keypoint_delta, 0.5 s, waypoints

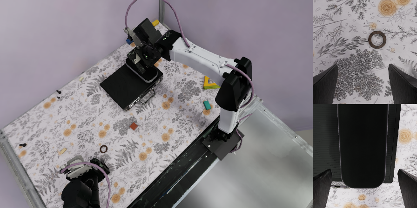R -52 599 403, -43 81 40, 68 0 73, 88. L -268 664 -52, -39 59 71, 86 -3 51, 67. Camera 765, 0 95 31, 100 0 0

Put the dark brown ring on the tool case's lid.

R581466452511502518504502492 L498531523517497501515490525
